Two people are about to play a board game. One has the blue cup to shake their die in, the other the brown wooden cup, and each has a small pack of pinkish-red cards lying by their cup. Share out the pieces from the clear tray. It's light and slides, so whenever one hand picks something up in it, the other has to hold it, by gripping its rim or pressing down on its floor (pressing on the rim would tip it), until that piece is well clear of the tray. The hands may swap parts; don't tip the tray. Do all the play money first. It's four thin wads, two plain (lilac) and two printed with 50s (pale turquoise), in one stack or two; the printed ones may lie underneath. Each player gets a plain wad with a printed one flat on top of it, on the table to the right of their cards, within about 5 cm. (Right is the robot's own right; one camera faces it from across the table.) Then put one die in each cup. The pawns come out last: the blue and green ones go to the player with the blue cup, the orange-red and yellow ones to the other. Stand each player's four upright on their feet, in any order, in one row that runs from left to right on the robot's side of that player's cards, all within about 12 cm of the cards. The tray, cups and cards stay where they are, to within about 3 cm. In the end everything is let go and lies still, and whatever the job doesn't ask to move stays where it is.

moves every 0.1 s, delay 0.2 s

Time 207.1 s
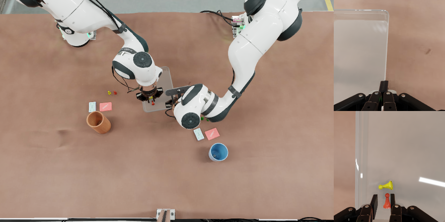C569 R472755359499600498597501526026e390618413 L504753362487579560598500521002e588644397

R507510497
R506508498
R506508498
R506508498
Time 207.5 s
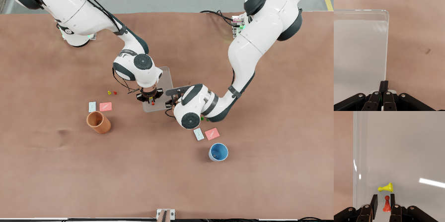C569 R472756359499600499597501526026e391619412 L504753362487579560598500521002e588644397

R505508498
R505508498
R505508498
R505508498
R506508498
R505508498
R504506499
R503504499
R503502499
R502501499
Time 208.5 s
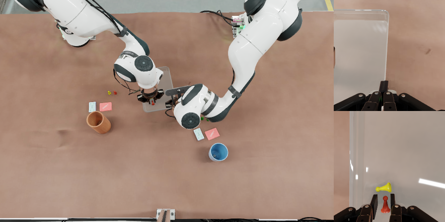C569 R473757359499600499597501526026e391620411 L504753362487579560598500521002e588644397

R502501500
R502502500
R502502500
R501502500
R501502500
R501502500
R501502500
R501502500
R501501500
R501501499
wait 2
R501501500501500500475
R501501500501500500475
R501501500501500500476
